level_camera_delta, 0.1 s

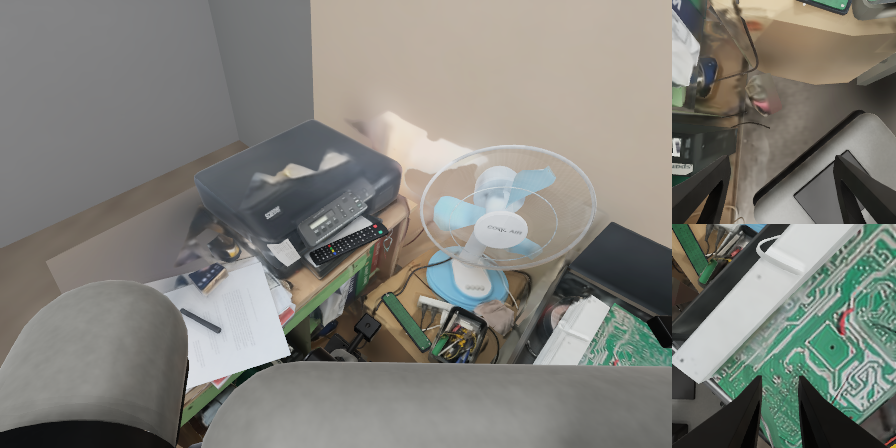R 493 568 180, -1 87 49, 100 1 0, 23. L 56 762 286, 31 87 39, 76 1 -65, 65. Base. Camera 769, 1 73 68, 100 -2 0

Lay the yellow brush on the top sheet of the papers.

R514504489499509504501 L500500500500500500501 B500500500
